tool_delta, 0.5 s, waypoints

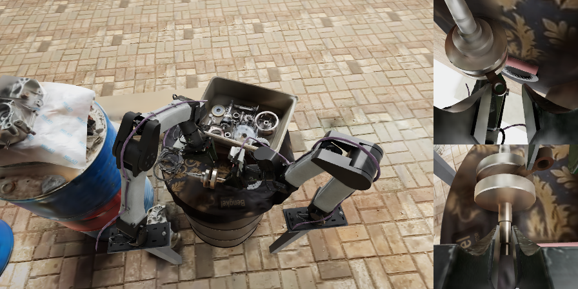R 16 823 347, -92 37 12, 22 22 95, 14. L -36 788 413, 30 85 -42, 24 36 90, 38. Camera 865, -2 85 52, 100 2 0

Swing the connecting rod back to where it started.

R501502500499500500486 L511454497493512509499
